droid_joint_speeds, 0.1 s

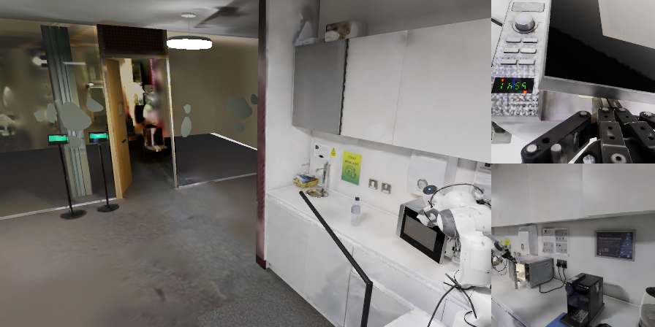R joints -6 -17 48 -129 -27 149 62, 393 -470 254, 4 -67 -74, 100 6 1, 0. Camera -409 1308 1060, 84 -47 -27, -49 -87 0

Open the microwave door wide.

[0.24, -0.23, 0.00, -0.12, 0.17, -0.13, 0.07, 1.00]
